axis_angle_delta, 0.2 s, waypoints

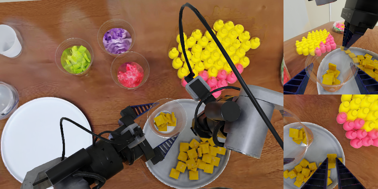R 287 -165 59, 22 15 -96, 55 -83 -1, 20. L 284 -64 71, 48 -86 -20, -87 -48 0, 88. Camera 174 5 1003, 19 -1 -98, -8 -100 0

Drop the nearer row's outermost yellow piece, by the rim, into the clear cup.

right position: 0.1 1.5 4.7; rotation: 0.75 -0.65 -0.10 4.3; gripper: 0.9
left position: 0.0 0.0 0.0; rotation: 0.92 0.24 0.30 0.1; gripper: 8.1
